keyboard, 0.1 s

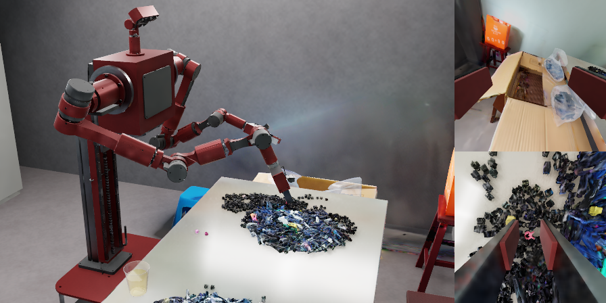R 233 812 1709, 42 91 3, 8 0 -100, 25. L 226 733 2152, 88 34 -32, -23 -28 -93, 92. Camera 849, 0 34 94, 100 0 0

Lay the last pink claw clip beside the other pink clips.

R> f1 w1 x20 L> x1
